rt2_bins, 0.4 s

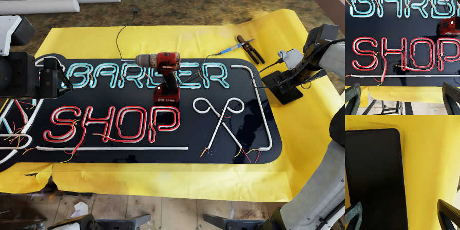R 495 -447 77, 36 -37 -85, 21 -86 46, 93. L 281 279 311, 47 0 -88, 2 -100 1, 98. Camera 72 13 558, 50 1 -87, 0 -100 -1

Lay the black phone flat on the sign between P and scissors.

0 128 128 128 127 128 128 14 128 128 128 128 128 128 0
